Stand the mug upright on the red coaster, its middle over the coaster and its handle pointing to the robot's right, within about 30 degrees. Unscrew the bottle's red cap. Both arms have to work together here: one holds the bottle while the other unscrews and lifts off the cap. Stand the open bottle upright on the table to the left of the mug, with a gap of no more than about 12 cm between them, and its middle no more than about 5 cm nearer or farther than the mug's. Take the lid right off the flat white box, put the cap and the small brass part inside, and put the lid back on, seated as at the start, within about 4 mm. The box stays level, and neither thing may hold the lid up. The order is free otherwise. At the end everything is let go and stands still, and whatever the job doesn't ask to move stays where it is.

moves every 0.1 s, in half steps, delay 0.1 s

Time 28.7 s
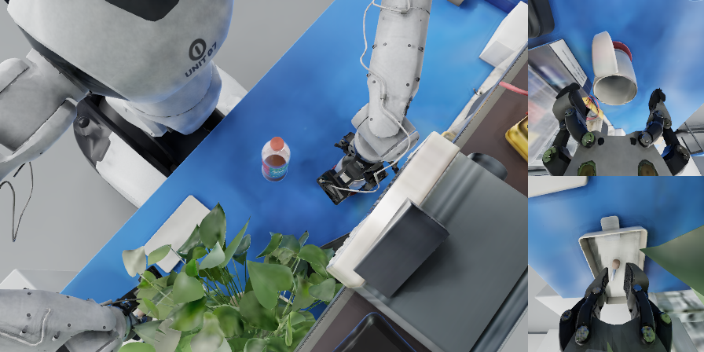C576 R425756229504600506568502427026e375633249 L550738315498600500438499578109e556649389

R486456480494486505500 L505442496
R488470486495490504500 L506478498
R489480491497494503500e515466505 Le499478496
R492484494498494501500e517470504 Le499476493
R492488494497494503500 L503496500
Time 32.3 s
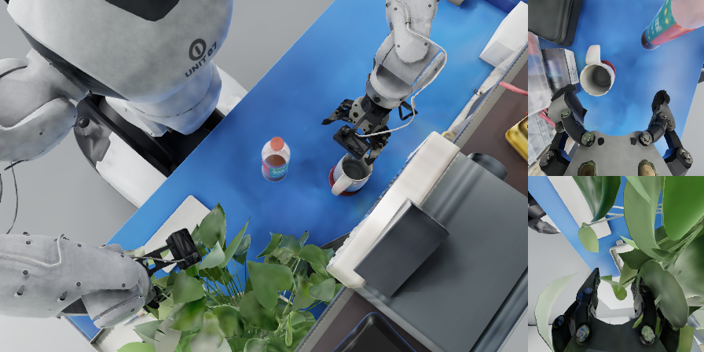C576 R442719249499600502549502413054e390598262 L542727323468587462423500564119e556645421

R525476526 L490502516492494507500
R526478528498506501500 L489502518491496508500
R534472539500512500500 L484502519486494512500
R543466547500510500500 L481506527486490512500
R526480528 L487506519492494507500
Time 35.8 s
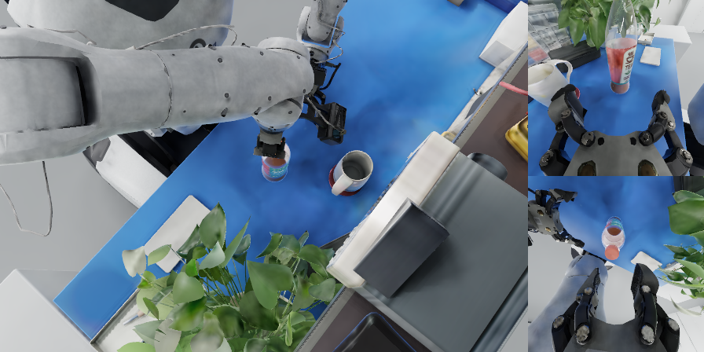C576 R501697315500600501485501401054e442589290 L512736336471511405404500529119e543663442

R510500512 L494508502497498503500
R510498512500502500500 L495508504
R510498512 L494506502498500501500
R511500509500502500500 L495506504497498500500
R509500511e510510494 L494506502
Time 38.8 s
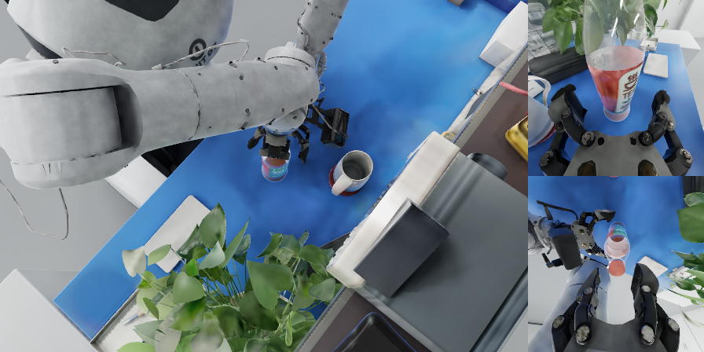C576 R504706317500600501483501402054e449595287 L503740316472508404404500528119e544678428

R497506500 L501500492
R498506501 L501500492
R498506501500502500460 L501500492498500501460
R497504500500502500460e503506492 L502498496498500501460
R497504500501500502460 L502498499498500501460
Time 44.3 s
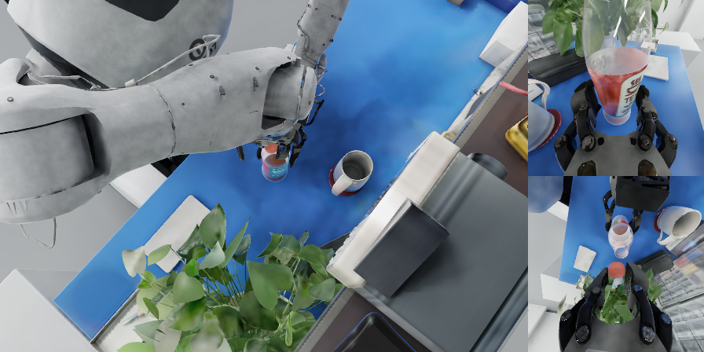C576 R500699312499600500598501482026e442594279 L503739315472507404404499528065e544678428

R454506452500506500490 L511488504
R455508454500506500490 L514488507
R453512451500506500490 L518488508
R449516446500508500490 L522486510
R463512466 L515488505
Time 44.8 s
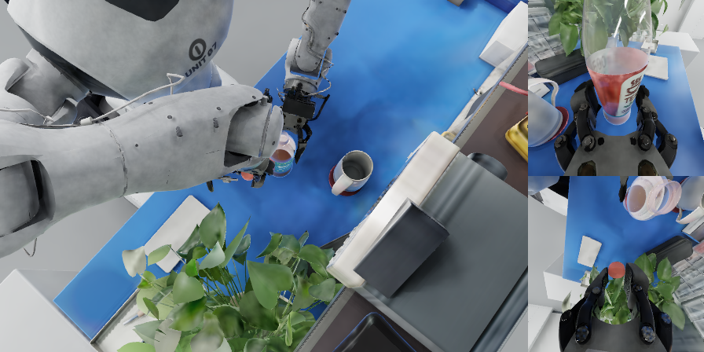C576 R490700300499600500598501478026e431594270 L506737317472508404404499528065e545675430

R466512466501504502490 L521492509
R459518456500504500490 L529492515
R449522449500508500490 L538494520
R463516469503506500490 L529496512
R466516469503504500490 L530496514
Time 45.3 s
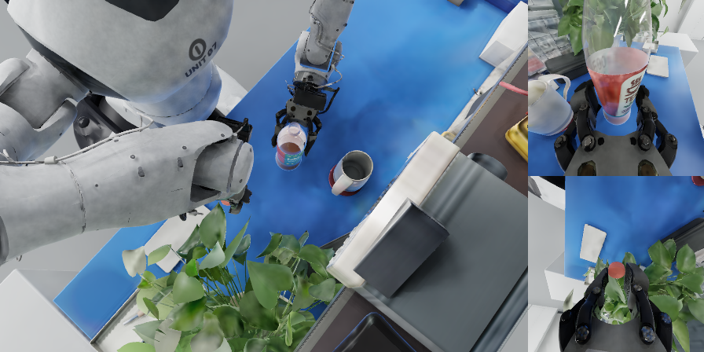C576 R479705288499600499596501473026e419597262 L512735321472507404404499528065e545671434

R459522459500504500490 L536496517
R451526452501506502490 L545498522
R466518469 L530498514e495494515
R466518469501506502490 L533498514e493494516
R458524460500506500490 L538500520
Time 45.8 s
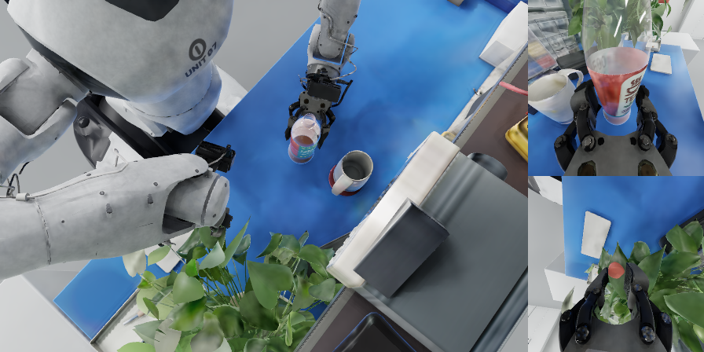C576 R470709278499600500595501470026e408602256 L519735325472507404404499528065e544668437

R451530452501508502490 L548502525
R467520470 L531500515
R467520470502504499490 L533498511
R459526459502504499490 L540496513
R452530457503508500490e444530493 L551500517
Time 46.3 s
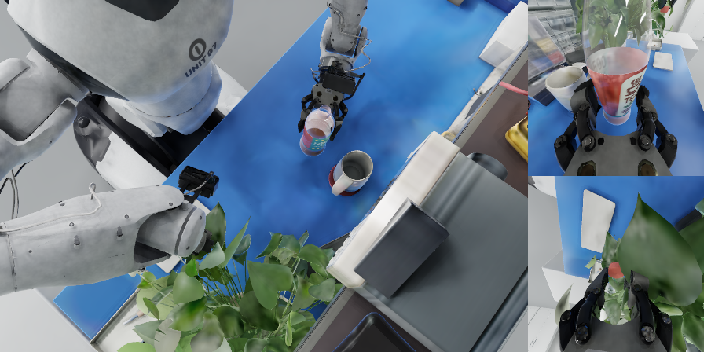C576 R462714268499600499594500466026e398608252 L527735330472507404404499528065e544666439

R470520471501506502490e469512500 L536498511
R470518468500506500490 L536498508
R462524459 L542498509
R455530454502508499490 L552500511
R471520469503508500490e474506507 L536498506
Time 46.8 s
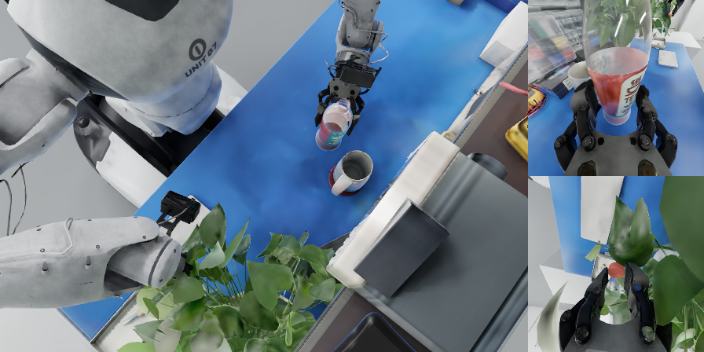C576 R452721258499600499593501463026e386616251 L537735333472507404404499528065e544665440

R471520469503506500490e482496510 L538498504
R461524454498506501490 L544496505
R454528450500508500490 L552498505
R470518468 L534498503
R473520468502506499490e498482510 L534498500
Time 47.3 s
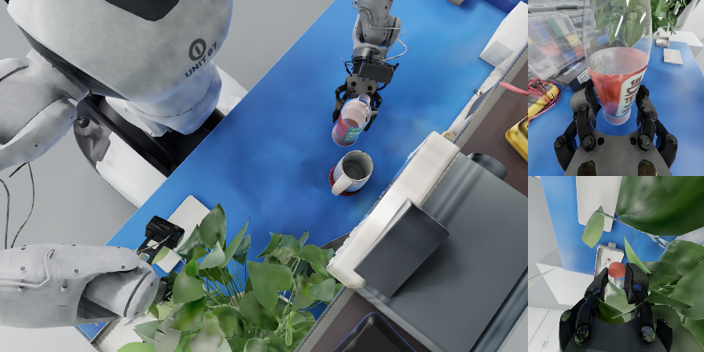C576 R442728246498600499591501458026e376621252 L548735336472507404404499528065e545664438

R464524457502506499490e506472510 L541498499
R449528444498506501490 L551498498e499514490
R467520465 L537498497e498512494
R468522469500506500490e513484502 L533500498
R463526460500506500490e521476500 L533502501
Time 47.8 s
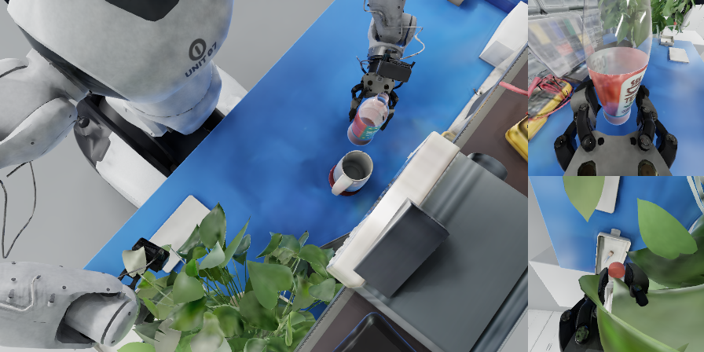C576 R434733237500600500589500454026e374620254 L557735337472507404404499528065e545666437

R447532448500506503490 L540502500
R466524466 L529498497
R470526468500506500490e518496493 L526500496
R466534461500506500490e522498489 L529500497
R450540454501506504490 L534502497
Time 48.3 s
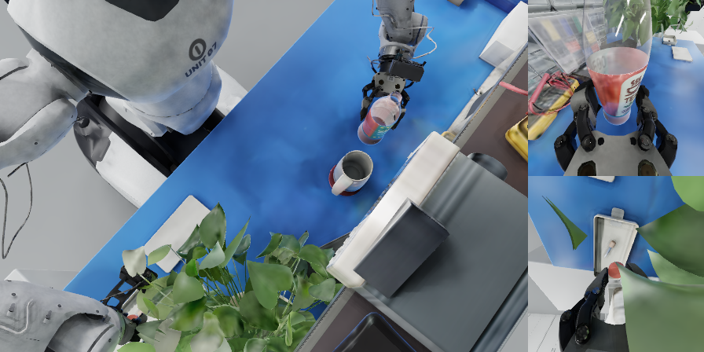C576 R426740226500600500587499451026e377618253 L564736338472507404404499528065e546668434

R467528470 L525500495
R472532474500506500490 L522502495
R471544467499508498490e508526485 L523504496
R470544468500508500490e511526485 L524506498
R476544478 L517508498
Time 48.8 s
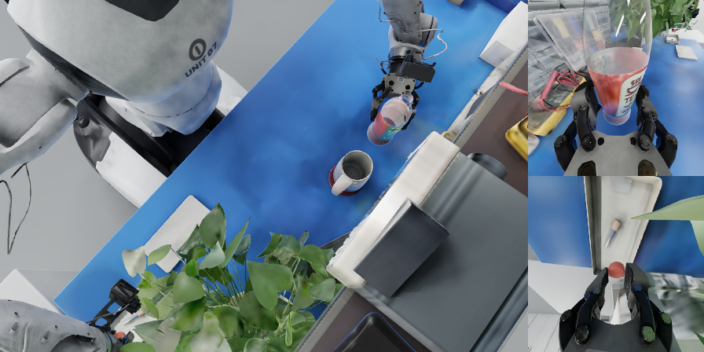C576 R417749217499600499584500446026e379624250 L570737338472507404404499528065e547671430

R485550486 L511512498
R492544497 L507512496
R497534500 L505512496
R501522502 L502510499
R500514500 L499510498
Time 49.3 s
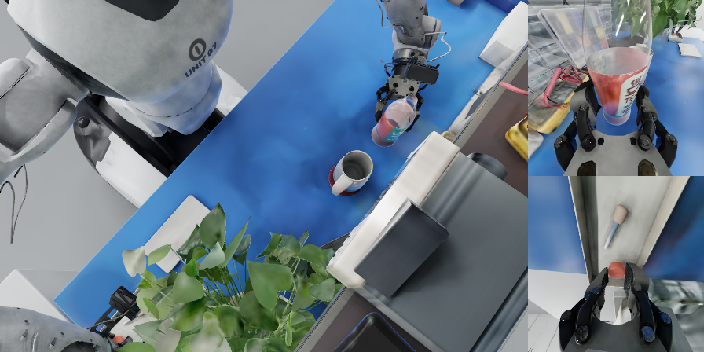C576 R414759214499600500584501445026e379631247 L573739337472507404404500528065e547673426

R500506500500500500514 L499506498500500500539
R502502499500500500512 L499502498500500500539
R502502499500500500510 L499502498500500500534
L499502498500500500514
hold
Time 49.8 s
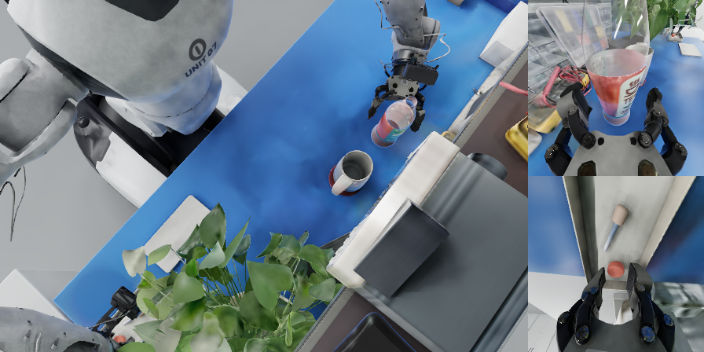C576 R414760214499600500584501445036e379632247 L573740337472507404404500528101e547674426

hold
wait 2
R501480502 L507496520
R503462503 L512492542
R513450512500504497500 L519486565
R518452518500508497500 L518482567
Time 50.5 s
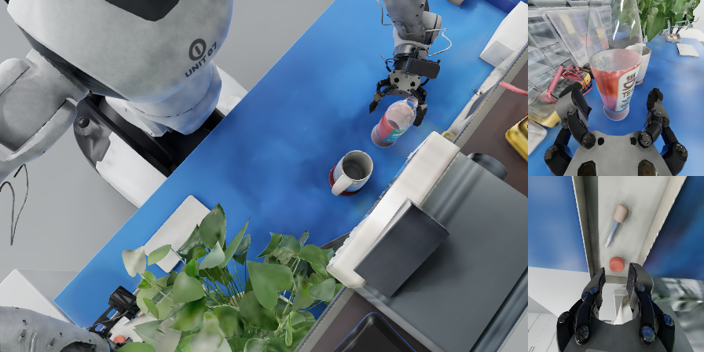C576 R414756215499600500583501445036e379629248 L574738342472506404404500528102e547673428

R516462518500506500500e511462509 L516484552
R526458530498510501500e515458511 L517468559
R538450544498514501500 L520448575e489464552
R530466532502506499500 L519460552e490476540
R511488509 L509484516
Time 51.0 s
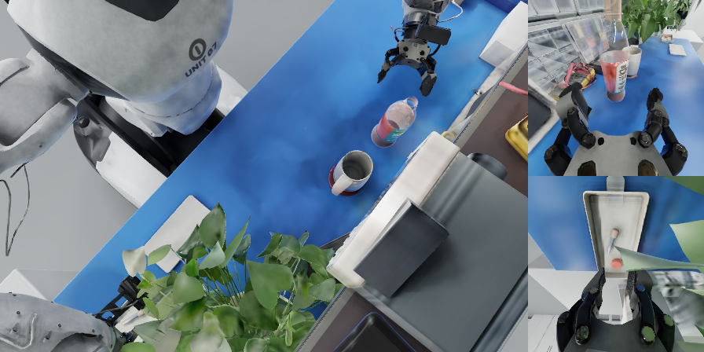C576 R421745222499600500577501437036e380620251 L579731358472507404404500528102e546667435

L496498498
hold
hold
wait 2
R508500522500500500540
R518504543500500500540
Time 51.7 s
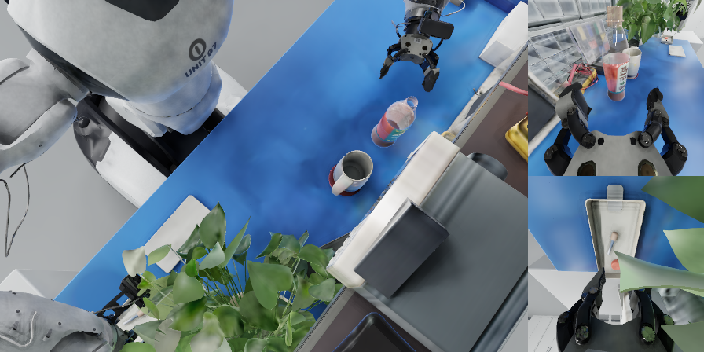C576 R421745223499600500578501437043e380619251 L579729359472507404404500528102e545666437

R531506563500500500540
R533506569500500500540
R525506557502498499528
R524506556502498499514
R529506562
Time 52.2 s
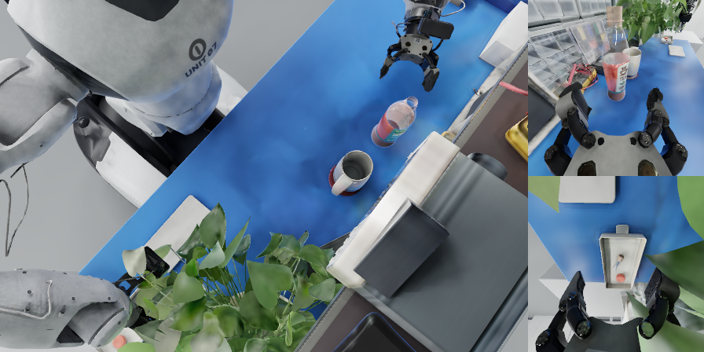C576 R427746236499600499577500437106e382619250 L579729359472507404404500528102e545666437

R533508572
R530508572
R531508573
R533508575
R530510575
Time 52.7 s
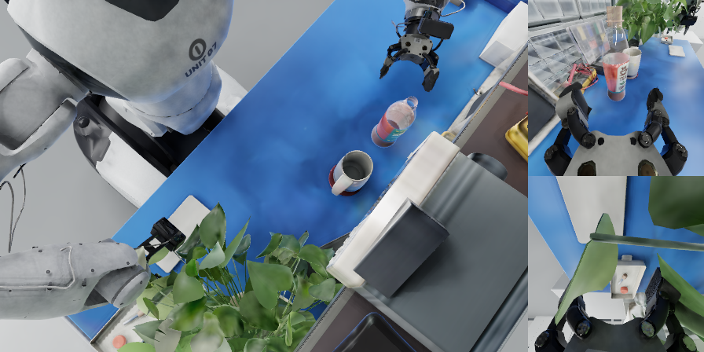C576 R435747252499600499577500437107e385623248 L579729359472507404404500528102e545666437

R530510575
R526508570
R516504547
R511504538
R513504534
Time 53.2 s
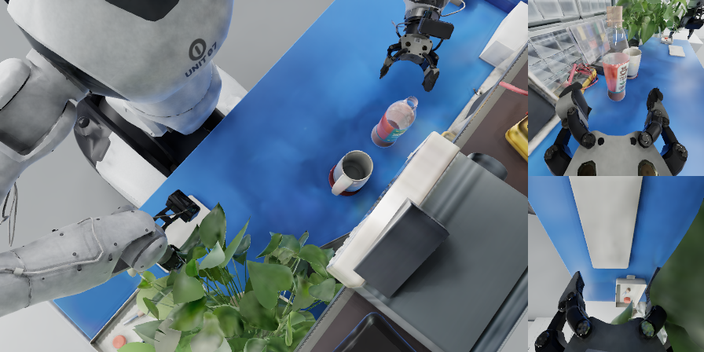C576 R441749266500600500578500437107e393627244 L579729359472507404404500528102e545666437

R513504536
R509502529
R507502523
R504502520
R504502517
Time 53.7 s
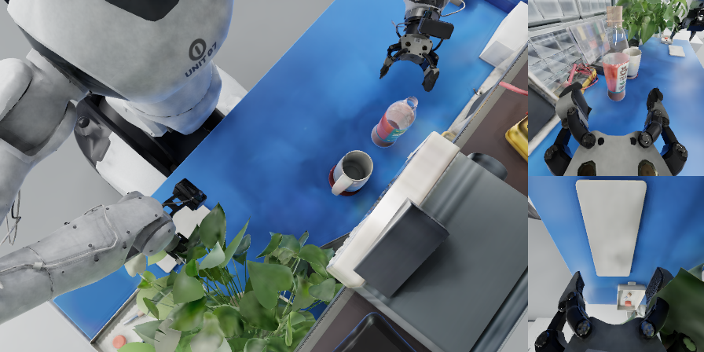C576 R444750272500600500578500437107e400629242 L579729359472507404404500528102e545666437

R503502516
R503500513
R502500514
R503500513
R501500510
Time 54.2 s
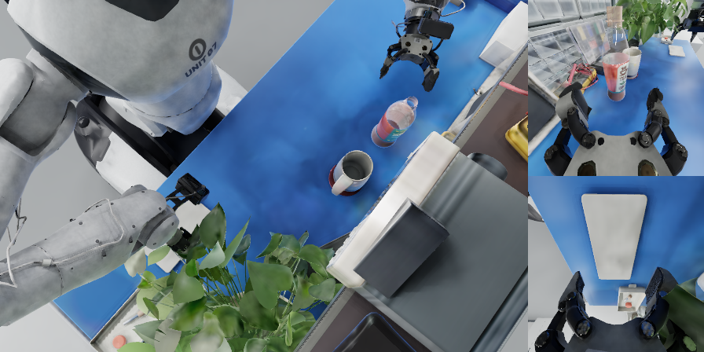C576 R446750275500600500578500437107e403629242 L579729359472507404404500528102e545666437

R500500506
hold
hold
R498522504
R497546505
R495554504500500503500
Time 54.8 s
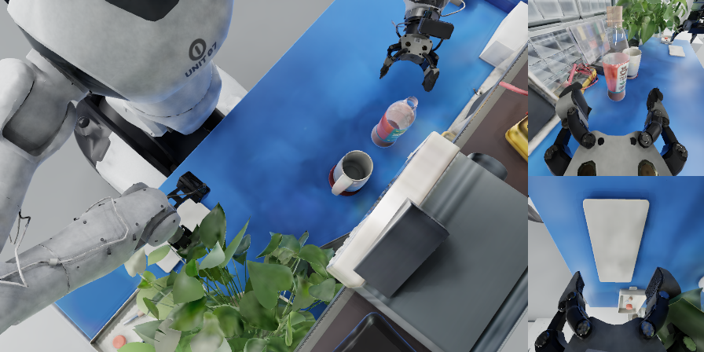C576 R446751276500600500578500437107e405630242 L579729359472507404404500528102e545666437

R495550504
R500538503
R498528501
R501518502
R500512500
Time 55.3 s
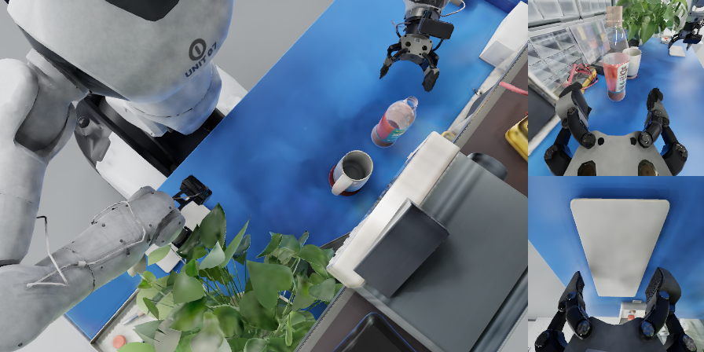C576 R445762277498600500578501437107e412638240 L579729359472507404404500528102e545666437

R502506499500500500467
R502502499500500500467
R503500500500500500477
R498500501501500502487
R498500501501500502487
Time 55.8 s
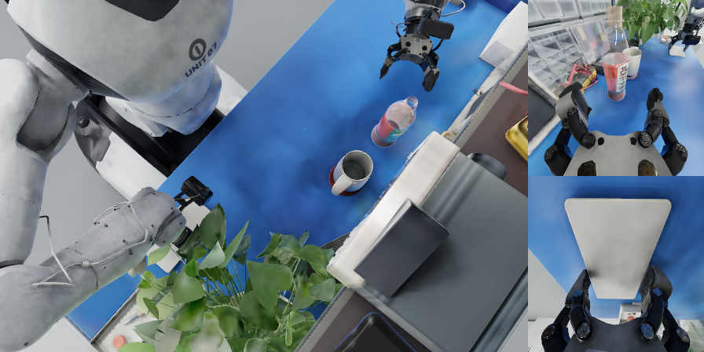C576 R446763277499600499578501437088e413639240 L579729359472507404404500528102e545666437

R498500501500500500487
R498494501
R498488501
R500476500
R502470499
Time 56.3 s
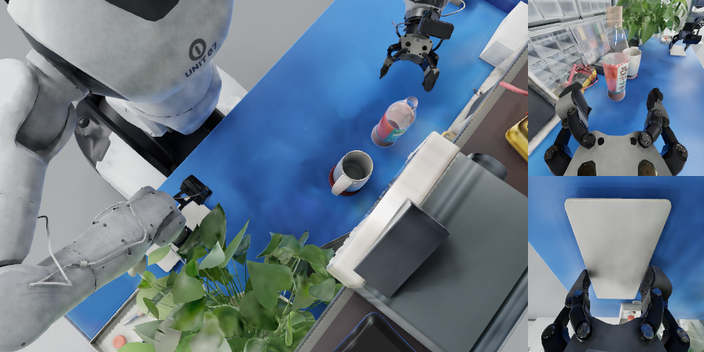C576 R445762277498600500578501437088e412637240 L579729359472507404404500528102e545666437

R502458499
R503446497
R503464497
R505488496
hold
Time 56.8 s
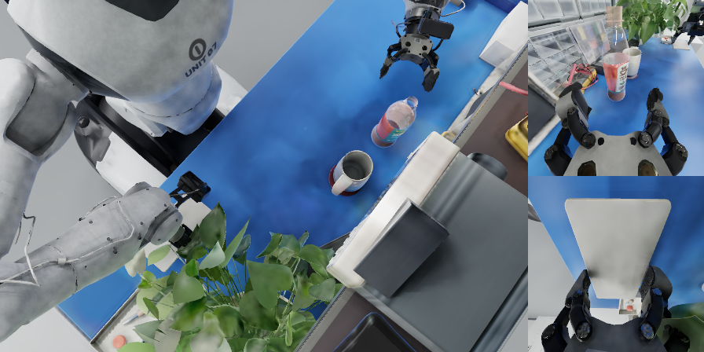C576 R445753277498600500578501437088e406631241 L579729359472507404404500528102e545666437

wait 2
R490498477503500500490
R479498454
R475500431
R473500428
R477500436
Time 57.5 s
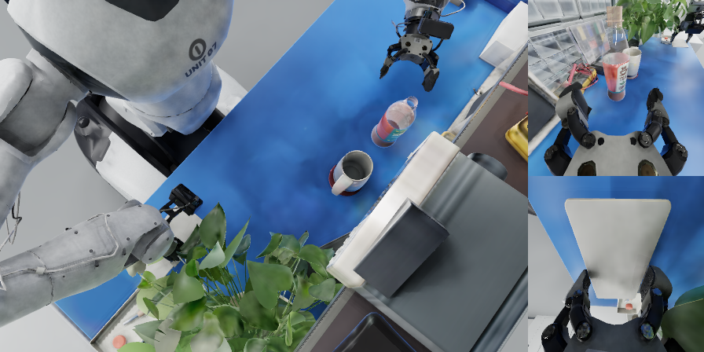C576 R441753268498600502578503438088e398629243 L579729359472507404404500528102e545666437

R475498437502504499490
R473498431
R472500424
R483500449
R480498449
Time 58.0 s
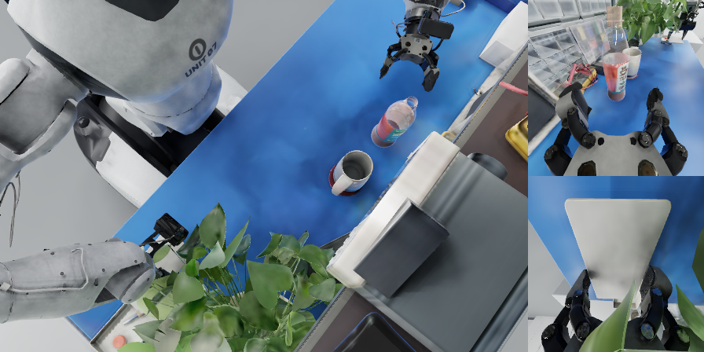C576 R434753253498600503578503437088e388626245 L579729359472507404404500528102e545666437

R475498440
R470500425
R480500449500502500490
R480500449
R475500440
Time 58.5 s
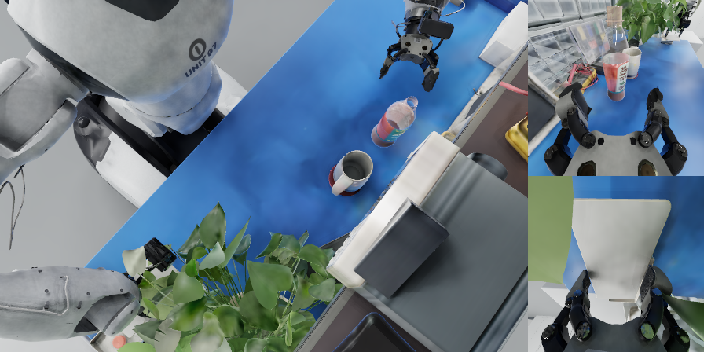C576 R428753240498600504578504437088e384625247 L579729359472507404404500528102e545666437

R475500440
R479502447501502502490
R477506449
R482510455e493514498
R487512472
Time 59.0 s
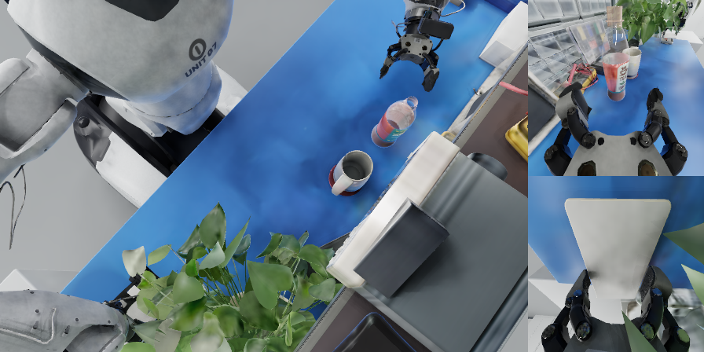C576 R422754227497600505577505437088e383626247 L579729359472507404404500528102e545666437

R495512488
R498510494
R502508499
R503508497
R502506496
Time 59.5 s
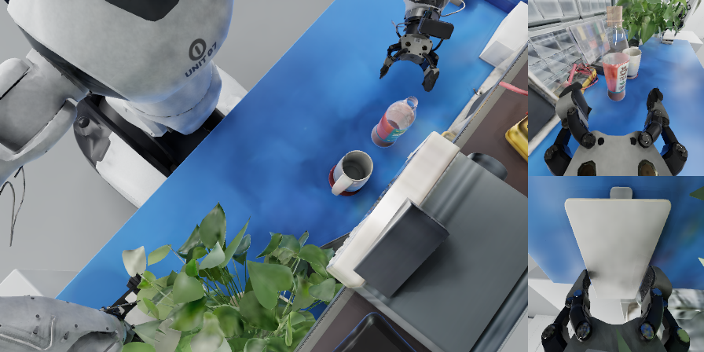C576 R421757225497600505577505437088e382629247 L579729359472507404404500528102e545666437

R498504494
R496502493
R496502493e509494498
R498502491e513494497
R497502490
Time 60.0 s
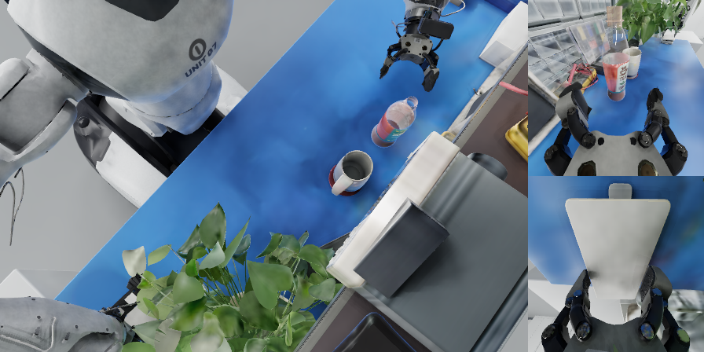C576 R420757224498600505577505437088e383629246 L579729359472507404404500528102e545666437

R499504490497502503490
R501504492494500505490
R502502493
R502504493496500498490
R502504493495500497490
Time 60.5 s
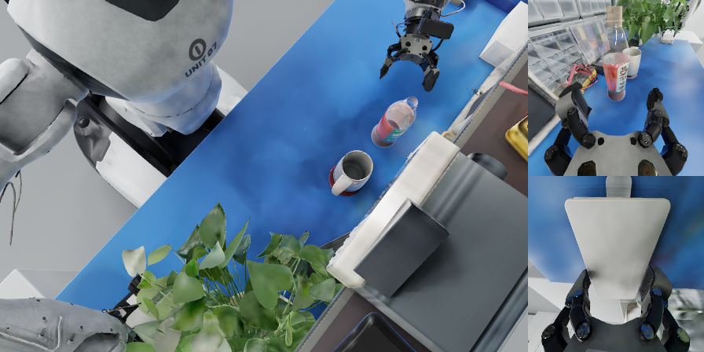C576 R420758223495600503577506437088e385629246 L579729359472507404404500528102e545666437

R502504493492500494490
R502504493495500494523
R503504495497502497523
R502500499500502500517
hold
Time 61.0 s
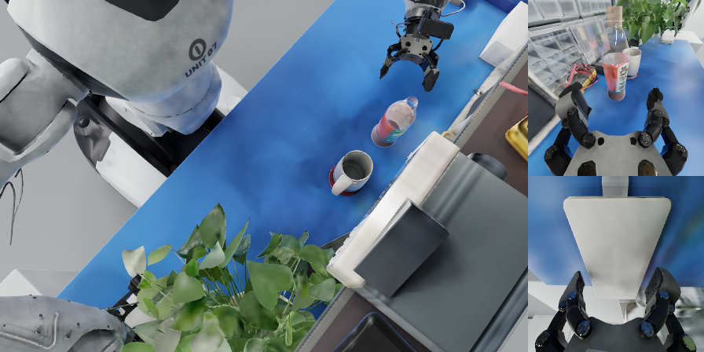C576 R421759223498600500577502436108e383629246 L579729359472507404404500528102e545666437

hold
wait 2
R499476498
R499454498
R504428499500498497500
R506416500
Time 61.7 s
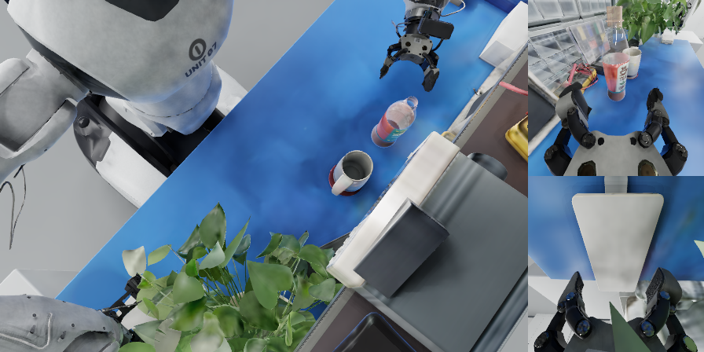C576 R420753222497600500577502436109e383625248 L579729359472507404404500528102e545666437

R504444499
R504480499
R501500504
R501500504
R501500504
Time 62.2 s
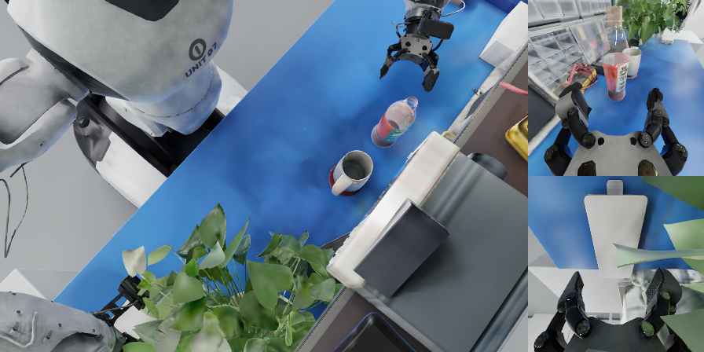C576 R420744222498600500577501437109e382617251 L579729359472507404404500528102e545666437

R501500504
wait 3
R482500516
R464498531
R450498543
R447496546
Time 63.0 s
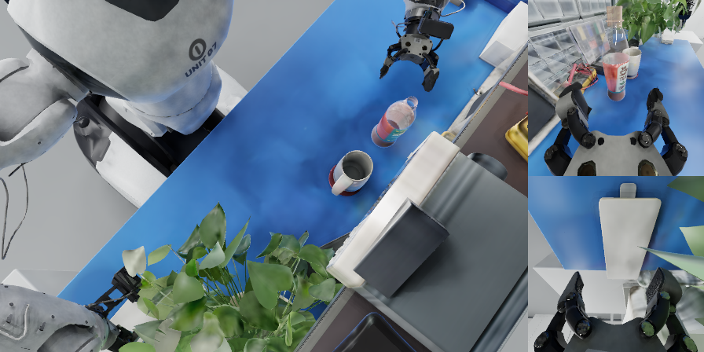C576 R416744227499600500577501437109e380614253 L579729359472507404404500528102e545666437

R454496539
R458496534
R461496531
R464498528
R473498523
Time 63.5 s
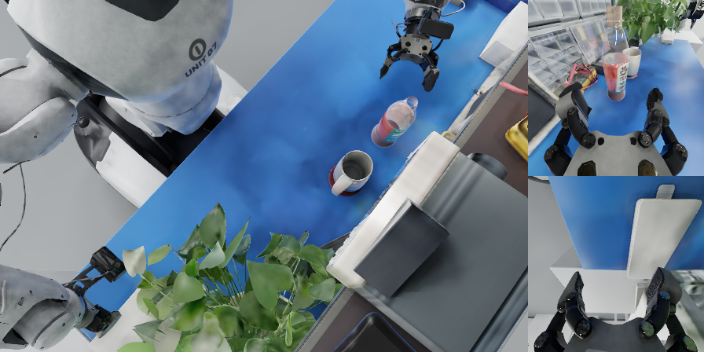C576 R405743236499600500577501437109e379608258 L579729359472507404404500528102e545666437

R483498514
R486498512
R487498509
R485500510
R489500509
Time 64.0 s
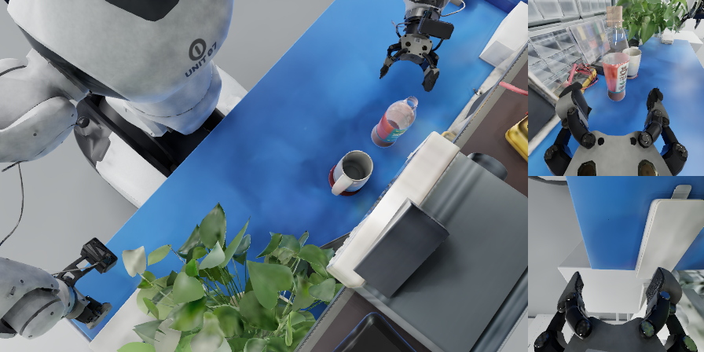C576 R400743240498600500577501436109e379605260 L579729359472507404404500528102e545666437

R491500508
R492498507
R491498505
R492500507
R494500505
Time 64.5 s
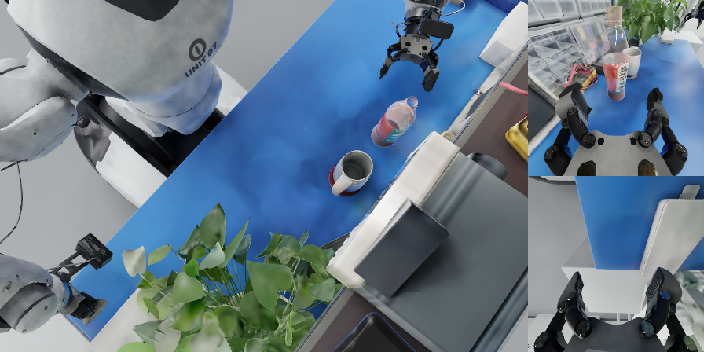C576 R398742242498600500577501436109e379604261 L579729359472507404404500528102e545666437

hold
hold
hold
hold
hold
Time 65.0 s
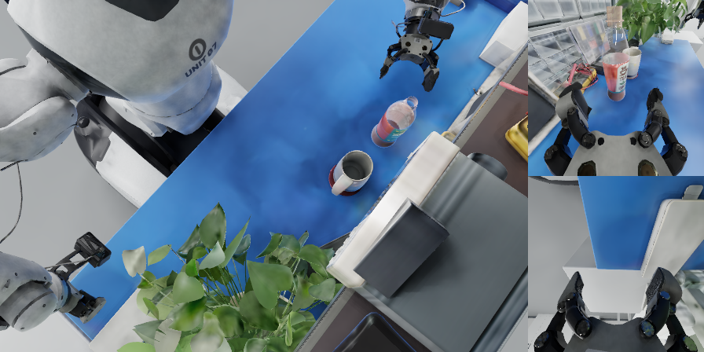C576 R397742243498600500577501436109e379604262 L579729359472507404404500528102e545666437

hold
hold
hold
hold
hold
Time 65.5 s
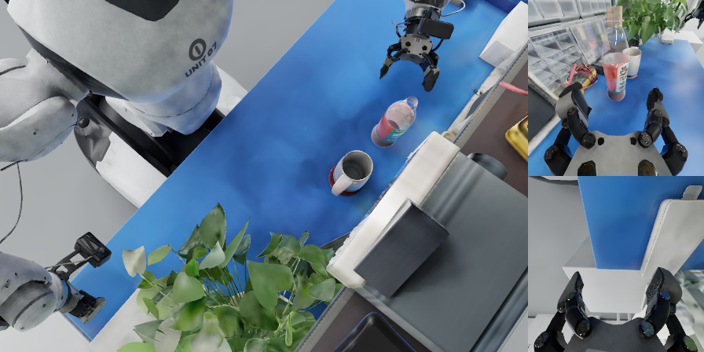C576 R397742242498600500577501437109e379604262 L579729359472507404404500528102e545666437

hold
hold
hold
hold
hold
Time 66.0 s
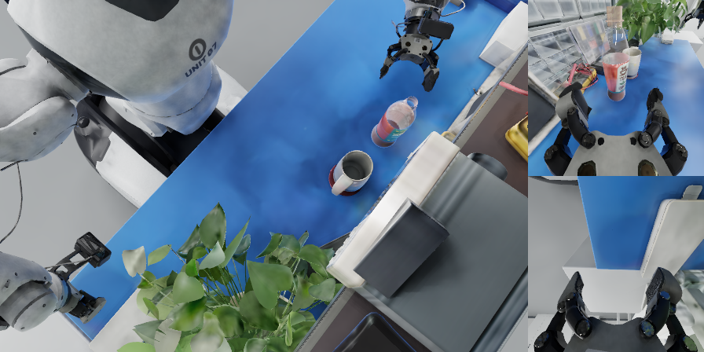C576 R397742242498600500577501437109e379604262 L579729359472507404404500528102e545666437

done
